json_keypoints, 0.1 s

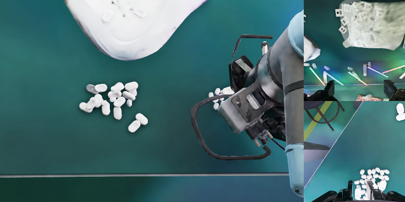R 291 -177 32, -1 0 -100, 82 57 -1, 29. L 371 362 418, 47 0 -88, -1 100 0, 87. Camera 96 41 790, 27 -8 -96, 0 -100 9
{"right": {"points": [292.3, -176.6, 151.5, 271.1, -190.7, 31.7, 311.5, -162.9, 31.3]}, "left": {"points": [315.2, 361.8, 524.4, 370.9, 415.4, 418.1, 371.7, 308.2, 418.5]}}

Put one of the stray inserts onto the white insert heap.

{"right": {"points": [295.0, -183.7, 151.3, 274.3, -197.7, 31.5, 314.2, -170.1, 31.2]}}
